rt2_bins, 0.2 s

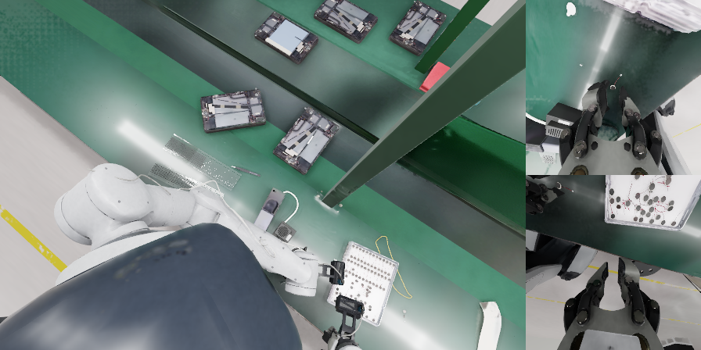R 271 -272 122, 13 11 -98, 64 -77 0, 17. L 294 -102 25, 13 -12 -98, -64 -77 1, 16. Camera 199 14 1029, 14 24 -96, 85 -52 0

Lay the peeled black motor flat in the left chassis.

0 128 128 128 128 128 128 218 128 128 125 128 129 128 220
